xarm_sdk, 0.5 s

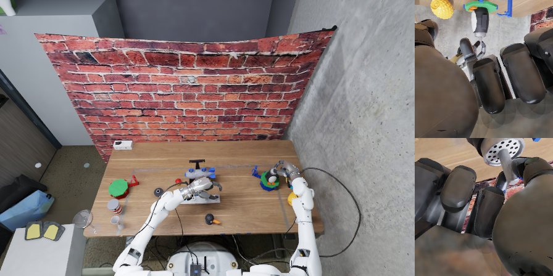R 642 -469 202, 28 42 -87, -79 62 4, 7, tips -58 -155 224, -58 -172 225, -30 -140 134, -6 -137 140, 10 -146 127. L 472 -104 223, -9 -66 -75, 85 -44 29, 31, tips -60 150 218, -59 191 219, -28 154 120, -7 157 116, 12 162 110. Camera -71 -41 1339, 65 0 -76, -2 -100 -1
right.set_servo_cartesian([641.7, -468.8, 202.0, 177.1, 29.9, -129.5])
right.set_gripper_position(66)
right.move_thumb(-57.8, -154.7, 224.2)
right.move_index(-58.2, -171.7, 225.0)
right.move_middle(-29.6, -139.5, 133.9)
right.move_ring(-6.0, -137.1, 139.5)
right.move_little(9.7, -146.1, 127.0)
left.set_servo_cartesian([471.7, -103.9, 222.9, 158.6, 36.8, 49.2])
left.set_gripper_position(280)
left.move_thumb(-59.6, 149.9, 218.2)
left.move_index(-58.6, 190.9, 218.7)
left.move_middle(-28.2, 153.5, 119.6)
left.move_ring(-7.5, 157.0, 116.3)
left.move_little(11.8, 161.6, 110.1)

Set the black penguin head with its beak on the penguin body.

right.set_servo_cartesian([641.1, -468.9, 199.6, 177.0, 29.5, -129.5])
right.set_gripper_position(399)
right.move_thumb(-69.0, -137.9, 229.7)
right.move_index(-64.2, -189.6, 229.9)
right.move_middle(-29.5, -139.5, 134.0)
right.move_little(9.7, -146.2, 127.0)
left.set_servo_cartesian([471.7, -103.8, 223.1, 158.7, 36.8, 49.3])
left.set_gripper_position(302)
left.move_index(-58.5, 190.5, 218.7)
left.move_middle(-28.2, 153.4, 119.8)
